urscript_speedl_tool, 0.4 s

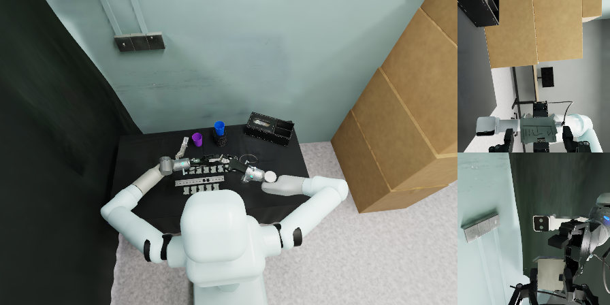R -55 1084 614, -91 -8 41, -41 2 -91, 30. L -91 1085 617, 98 9 19, 10 -99 -5, 59. Camera 1336, -2 85 52, 100 2 0

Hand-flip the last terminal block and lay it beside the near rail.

speedl(in_tool([0.000, 0.000, 0.000, 0.00, 0.00, 0.00]), a=5) # right
rq_move(171) # right
speedl(in_tool([-0.001, -0.001, 0.027, 0.01, 0.00, 0.00]), a=5) # left
rq_move(40) # left
